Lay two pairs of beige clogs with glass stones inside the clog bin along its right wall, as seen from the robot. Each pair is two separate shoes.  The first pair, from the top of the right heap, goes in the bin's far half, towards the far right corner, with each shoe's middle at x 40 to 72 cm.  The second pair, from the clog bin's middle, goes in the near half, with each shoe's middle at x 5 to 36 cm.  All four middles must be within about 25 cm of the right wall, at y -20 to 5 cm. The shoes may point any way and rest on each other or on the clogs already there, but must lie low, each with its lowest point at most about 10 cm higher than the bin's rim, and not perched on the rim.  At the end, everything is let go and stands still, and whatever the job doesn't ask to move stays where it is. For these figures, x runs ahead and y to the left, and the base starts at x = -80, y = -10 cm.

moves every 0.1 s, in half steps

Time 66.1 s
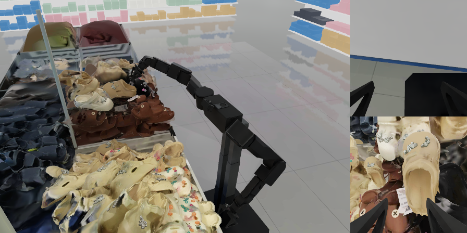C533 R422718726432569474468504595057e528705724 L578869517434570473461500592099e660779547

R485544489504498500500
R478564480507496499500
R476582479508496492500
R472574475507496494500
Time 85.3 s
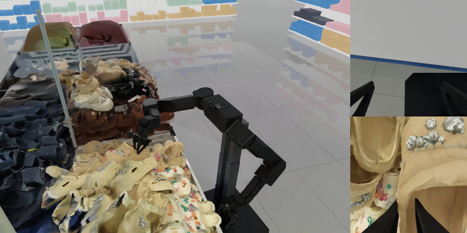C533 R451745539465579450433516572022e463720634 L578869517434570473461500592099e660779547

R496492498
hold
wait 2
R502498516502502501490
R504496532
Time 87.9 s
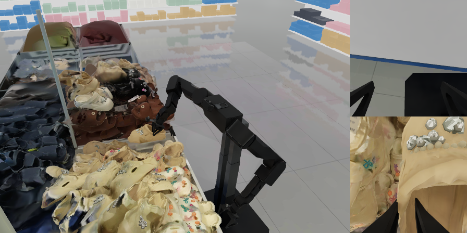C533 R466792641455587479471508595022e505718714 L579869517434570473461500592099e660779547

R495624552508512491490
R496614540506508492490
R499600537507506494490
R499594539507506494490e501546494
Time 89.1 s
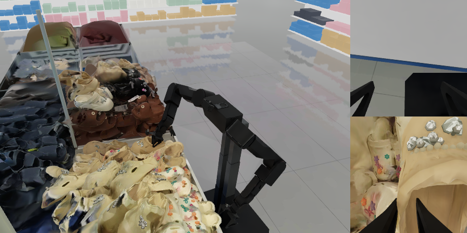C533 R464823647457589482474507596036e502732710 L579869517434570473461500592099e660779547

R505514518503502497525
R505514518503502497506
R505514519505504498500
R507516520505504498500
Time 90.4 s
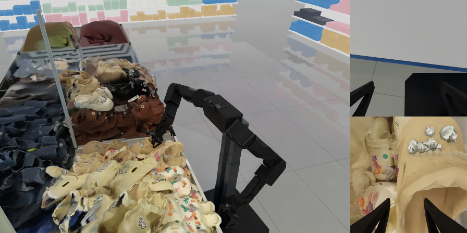C533 R464823648457589483475506597050e502732710 L579869517434570473461500592099e660779547

R502508510
R502506505
R503504503
R503504503
R503504503
R503504503
R503504503
R503504503
R503504503
hold
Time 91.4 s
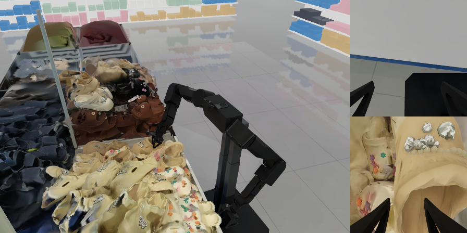C533 R464824649457589484475505597050e502732710 L579869517434570473461500592099e660779547

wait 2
R504490502
R506480502
R509452504
R514424504
R506388492500494504500
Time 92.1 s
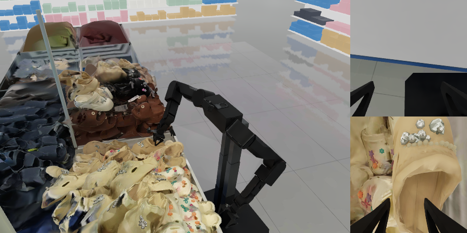C533 R467820652460591486477504597050e504728712 L579869517434570473461500592099e660779547

R499368471499490506500
R492352442498482510500
R492350433502480512500
R481354413501480513500
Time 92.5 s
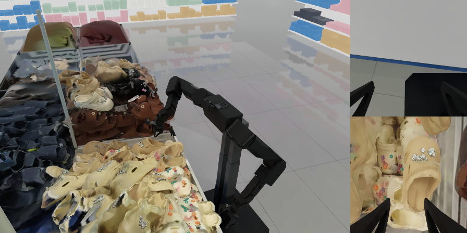C533 R466793646460591490469496595050e504720713 L579869517434570473461500592099e660779547

R477366401500480511500
R472388377497480507500
R467402375498482506500e408530419
R460412374499484506500e402506404
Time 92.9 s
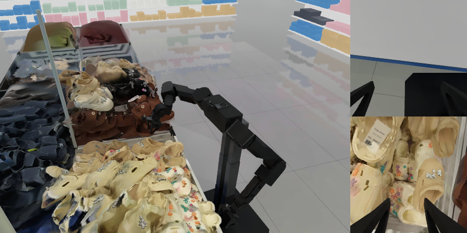C533 R462772624459591487458494591050e490723701 L578869517434570473461500592099e660779547

R447418384501488507500
R437420388503488508500
R433428387503490508500
R430440385503492508511e439440389
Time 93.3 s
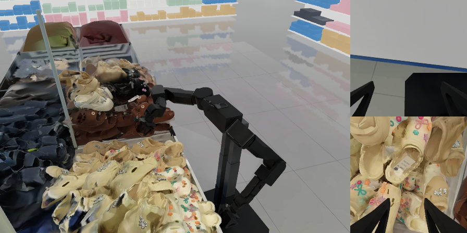C533 R452759601459590486450491586052e474719679 L578869517434570473461500592099e660779547

R424446383504492506511e448436387
R418452391508494508507
R416462392506496507500
R425474405505496504500
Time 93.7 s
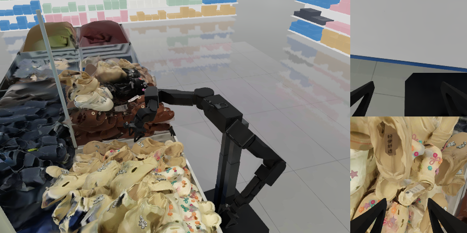C533 R438752578457590487443485581060e466710658 L578869517434570473461500592099e660779547

R430472415503498503500e489454415
R441474435501498503500e494448432
R443468450503500508500
R463478469
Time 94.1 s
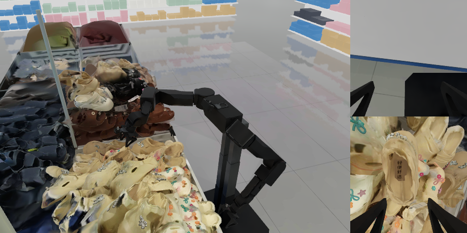C533 R428750564457589487441483579061e464704644 L578869517434570473461500592099e660779547

R475486478501500503500
R487486490e503470488
R492484499e504470495
R493478501
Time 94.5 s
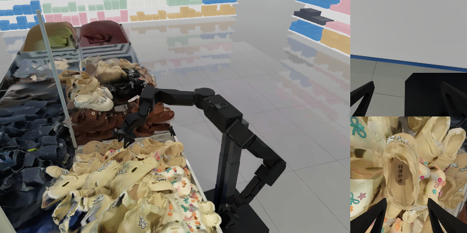C533 R427750562458590488440483578061e464702641 L578869517434570473461500592099e660779547

R496482498
R496484498
R496484498
R496484498
R496484498
R496484498
R496486498
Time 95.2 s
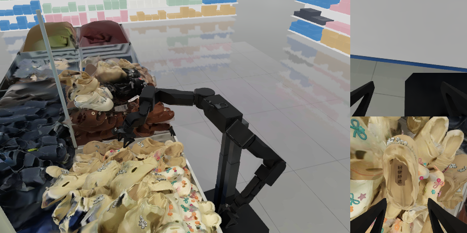C533 R426749562457589488440482578061e465701641 L578869517434570473461500592099e660779547

R498492499
hold
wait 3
R495506502
R488516503
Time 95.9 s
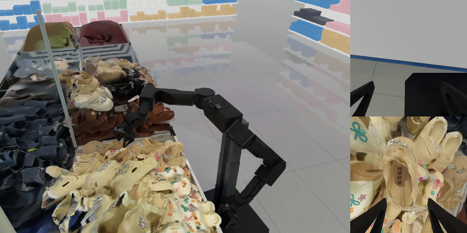C533 R426748562456589487440482578061e465702641 L578869517434570473461500592099e660779547

R476542509498496499500
R467564516498496499500e496528514
R464586524499500497500e495540511
R459584530503502497500
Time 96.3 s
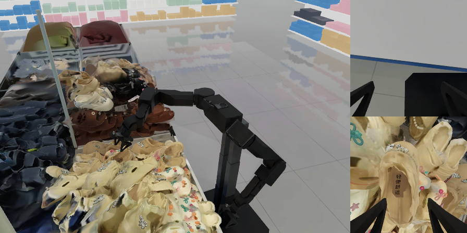C533 R420757561454587482436483575061e464705642 L578869517434570473461500592099e660779547

R465578522
R470570515
R475560507
R483556499
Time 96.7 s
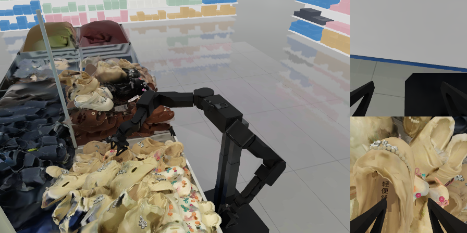C533 R413767563454587483438482576061e464711641 L578869517434570473461500592099e660779547

R492550494
R494544498
R495534502
R498530504
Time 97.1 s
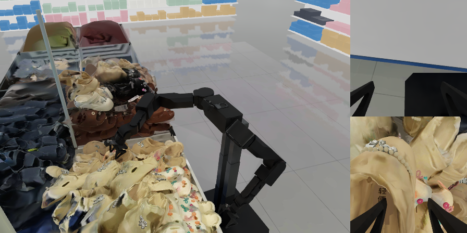C533 R411771562454587483438482577061e463713639 L578869517434570473461500592099e660779547

R502524501501500498460e500520500
R506522501501498498460e499520502
R508520501500500496460
R505516504502500496469
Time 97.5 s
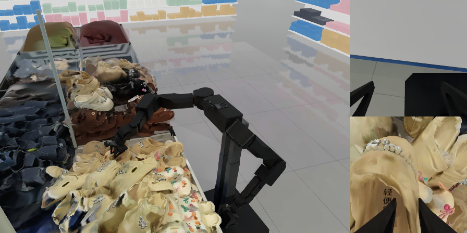C533 R411772562454587483438482576032e463715639 L578869517434570473461500592099e660779547

R505516504502500496469
R505516504502500496469
R507508505
R506500507
R509476510
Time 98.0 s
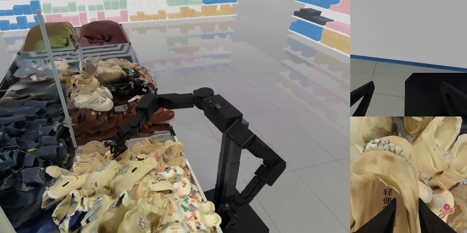C533 R411772562454587483438482576032e463715639 L578869517434570473461500592099e660779547

R511458511
R509430510
R506412516
R505414513
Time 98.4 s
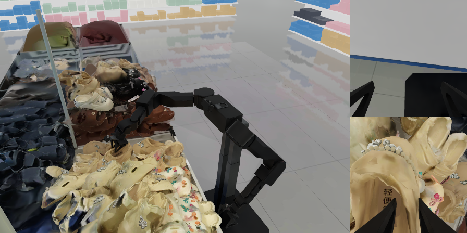C533 R413761565456589486438481576032e464708641 L578869517434570473461500592099e660779547

R507418505494498504490
R509446504
R508468506
R506486507
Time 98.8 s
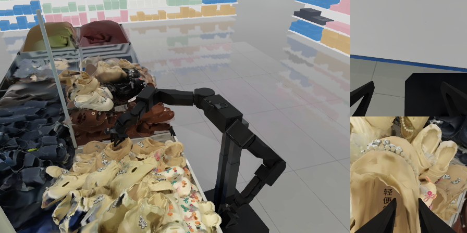C533 R413752565455588484438481576032e464703643 L578869517434570473461500592099e660779547

R504488506
R505492504
R503490503
R503490503
R503490503
R503492503
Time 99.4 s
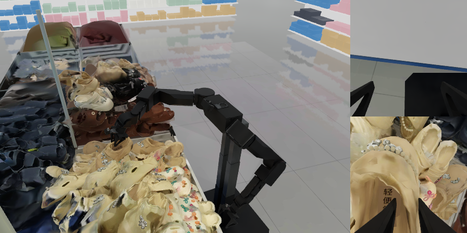C533 R414752565455588485437481576032e464703643 L578869517434570473461500592099e660779547

R503492503
R500492504
R501494503
R501494503
R503494503
R503494503
R501494503
R501494503
R501494503
R501494503
R501494503
R510490517
R518488529498502499490
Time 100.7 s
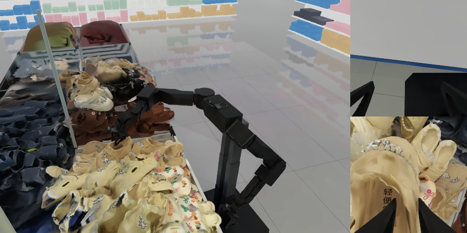C533 R415750567455588484438482576032e465703647 L578869517434570473461500592099e660779547

R536484559498504499490
R553480579498504499490
R571472598499504502490
R578468608499504502490e539470612
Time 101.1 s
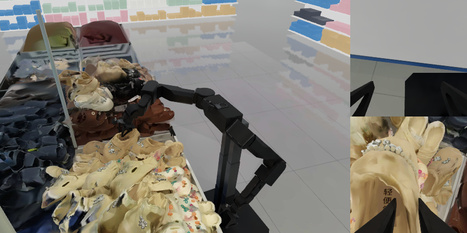C533 R424746585455588486444484581032e469700663 L579869517434570473461500592099e660779547

R583468605499500502490e548468612
R583472610502502501490
R583484612502502501490
R583488612500502500490
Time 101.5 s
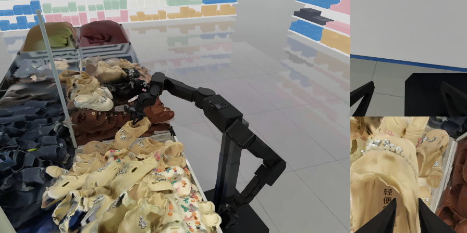C533 R439740608454588487447484583032e480696686 L579869517434570473461500592099e660779547

R582508614500506500490
R581524611499506502490e586508603
R580556602502504501490e587518592
R577574599501506498490
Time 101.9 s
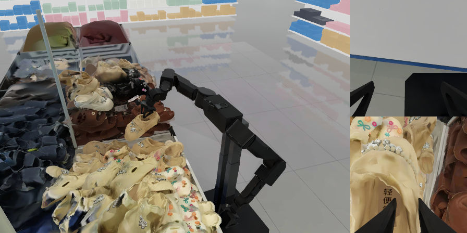C533 R453744630451586489453485587032e497699706 L579869517434570473461500592099e660779547

R569604582502506494490
R563626575503506493490
R549634547504504491490
R536632533504504491490
